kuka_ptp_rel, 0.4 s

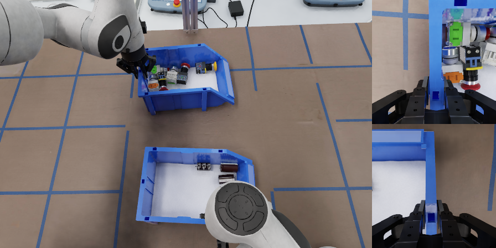R joints 16 -26 61 -167 43 145 85, 130 -70 126, -1 0 -100, -100 6 1, 14. L joints -4 31 -14 -106 10 135 -73, 610 171 123, -1 0 -100, 6 -100 0, 15. Camera 96 -13 791, 43 4 -90, -1 -100 -5

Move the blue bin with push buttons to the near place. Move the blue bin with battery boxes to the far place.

R: PTP_REL {A1 3.84, A2 -7.59, A3 -5.51, A4 0.68, A5 -0.82, A6 -8.54, A7 0.03}
R: GRIP(0.1)
L: PTP_REL {A1 0.38, A2 -2.77, A3 -0.60, A4 0.40, A5 -0.95, A6 -3.05, A7 0.61}
L: GRIP(0.3)
